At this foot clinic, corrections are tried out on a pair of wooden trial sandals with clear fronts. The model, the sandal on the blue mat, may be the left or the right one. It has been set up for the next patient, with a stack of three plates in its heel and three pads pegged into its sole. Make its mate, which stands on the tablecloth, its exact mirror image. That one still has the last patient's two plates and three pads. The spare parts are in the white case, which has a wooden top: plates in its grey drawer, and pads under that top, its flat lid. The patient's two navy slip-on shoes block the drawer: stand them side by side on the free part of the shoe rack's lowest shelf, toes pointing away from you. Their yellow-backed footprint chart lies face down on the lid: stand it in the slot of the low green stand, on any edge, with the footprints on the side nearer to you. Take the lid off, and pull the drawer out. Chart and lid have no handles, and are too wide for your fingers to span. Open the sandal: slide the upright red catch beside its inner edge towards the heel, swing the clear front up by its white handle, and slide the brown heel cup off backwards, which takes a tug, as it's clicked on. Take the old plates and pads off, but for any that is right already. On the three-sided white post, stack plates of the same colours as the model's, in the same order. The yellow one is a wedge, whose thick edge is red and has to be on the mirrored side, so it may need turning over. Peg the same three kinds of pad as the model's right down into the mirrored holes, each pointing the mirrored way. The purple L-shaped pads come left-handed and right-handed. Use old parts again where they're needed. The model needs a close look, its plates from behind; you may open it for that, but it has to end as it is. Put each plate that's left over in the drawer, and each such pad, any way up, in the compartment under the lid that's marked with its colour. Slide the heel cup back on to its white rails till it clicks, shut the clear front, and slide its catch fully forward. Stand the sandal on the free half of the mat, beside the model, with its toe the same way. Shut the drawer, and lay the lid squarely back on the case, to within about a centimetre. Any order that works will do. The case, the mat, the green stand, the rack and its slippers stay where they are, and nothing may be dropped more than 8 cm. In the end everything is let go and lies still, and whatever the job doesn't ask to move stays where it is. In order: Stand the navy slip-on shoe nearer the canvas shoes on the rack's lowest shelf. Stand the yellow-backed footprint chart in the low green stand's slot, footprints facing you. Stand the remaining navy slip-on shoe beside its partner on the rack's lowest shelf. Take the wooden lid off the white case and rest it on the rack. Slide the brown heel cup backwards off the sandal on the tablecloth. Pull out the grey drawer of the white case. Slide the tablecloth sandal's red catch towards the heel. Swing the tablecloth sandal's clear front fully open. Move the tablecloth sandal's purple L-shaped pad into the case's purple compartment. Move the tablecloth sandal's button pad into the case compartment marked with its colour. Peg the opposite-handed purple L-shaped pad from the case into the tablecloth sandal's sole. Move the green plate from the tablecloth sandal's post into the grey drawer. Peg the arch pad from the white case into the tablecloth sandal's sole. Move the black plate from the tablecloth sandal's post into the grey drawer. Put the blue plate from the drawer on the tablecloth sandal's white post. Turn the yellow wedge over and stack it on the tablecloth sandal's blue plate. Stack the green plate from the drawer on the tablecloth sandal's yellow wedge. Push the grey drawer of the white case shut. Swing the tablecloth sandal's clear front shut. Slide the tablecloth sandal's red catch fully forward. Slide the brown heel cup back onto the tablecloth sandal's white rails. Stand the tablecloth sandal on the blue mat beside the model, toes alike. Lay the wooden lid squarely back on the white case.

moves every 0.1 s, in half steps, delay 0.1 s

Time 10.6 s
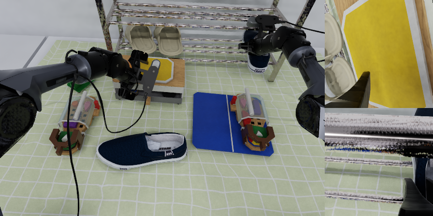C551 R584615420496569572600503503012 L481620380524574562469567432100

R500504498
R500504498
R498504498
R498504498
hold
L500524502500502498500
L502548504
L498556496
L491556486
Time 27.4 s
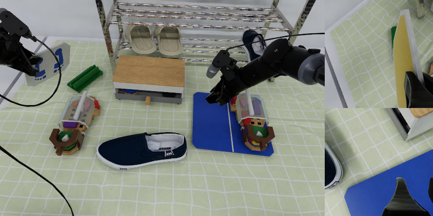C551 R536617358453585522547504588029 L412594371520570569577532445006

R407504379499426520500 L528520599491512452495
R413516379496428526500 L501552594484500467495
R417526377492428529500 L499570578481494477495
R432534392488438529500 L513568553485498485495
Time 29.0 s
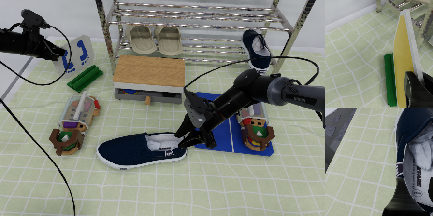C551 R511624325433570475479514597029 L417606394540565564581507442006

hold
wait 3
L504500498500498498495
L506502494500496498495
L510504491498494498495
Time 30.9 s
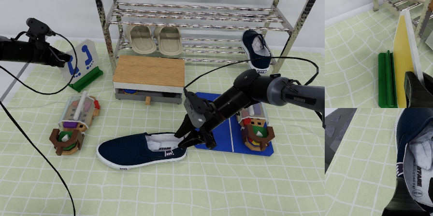C551 R511624325433570475479514597029 L420610392541563566583504444006

L492536496494498504495
L492536494494498504495
L492536494494498504495
L494534494494500504495
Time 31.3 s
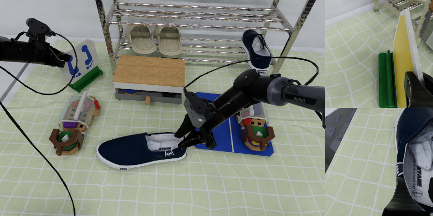C551 R511624325433570475479514597029 L420610392541563566583504445006

L496530496494500504495
L496532496494500504495
L496530496494500502495
L496530496494500502495
L496530496494500502495
L496528496494500502495
L496530496494500502495
L496530496494500502495
L496528496494500504495
L496528496494500504495
R483516491 L496516496
R465532482 L496502496
R453548481 L494490496
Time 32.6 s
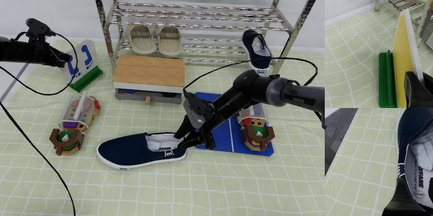C551 R510625324433569474478515596029 L420610393540563566583504445006

R449554485 L494480496
R459546492 L490472497
R466536498 L488466501
R482526501 L492462500
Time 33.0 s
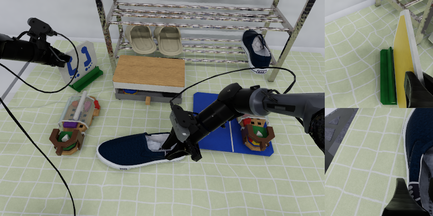C551 R502632320432569473477515596029 L419611393538567564583505445006

R494522502500504496500 L496462500
R502520504500504494470 L496464500506500496495
R504518504500504494470 L496464500506500498495
R504518504500504494485 L496464500
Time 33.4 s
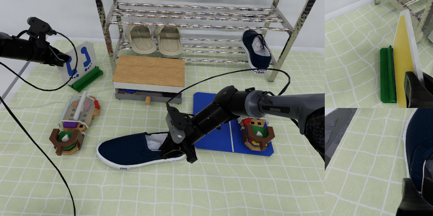C551 R500633320432568474477514596014 L419611393538568563583504445006

R504516504500504496487 L498464500506500498495
R504516504500502496487 L498468500
R504514504500502496487 L498472502
R504494502 L500478502
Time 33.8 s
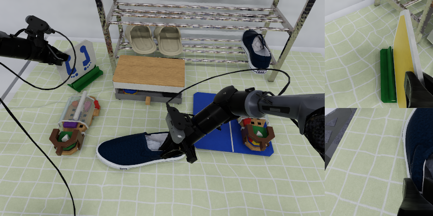C551 R500633320432568474477514596013 L418609392539567563583504444006

R504476502 L500486502
R504440502 L500494500
R502404502
R498380500
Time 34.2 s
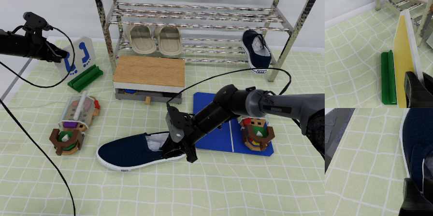C551 R502632320435571474481518597012 L418607393539566564583505444006

R492362500506496508490
R490384501509494512490
R490414499507494512490
R490438497507494512490
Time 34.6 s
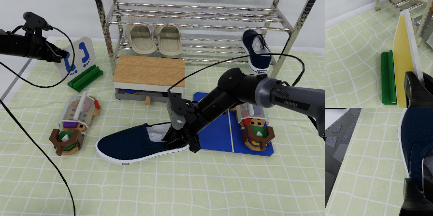C551 R502621321436573474483519597011 L418607393539566564583505444006

R490444499507494512490
R490444499509494512490
R490444499509494512490
R490452501507496512490
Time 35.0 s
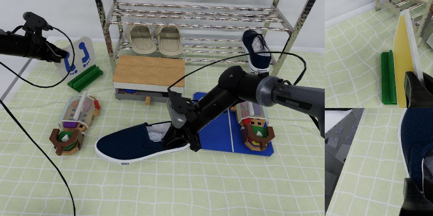C551 R502619320436572474481518597011 L418607393539566564583505444006

R492468500504498508490
R494482500502498506490
R498492500
hold
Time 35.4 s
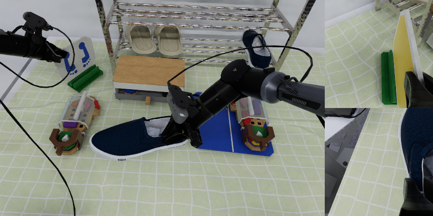C551 R501614320434571474479516597011 L418607393539566564583505444006

hold
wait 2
L502504500
L502508500
L502510498
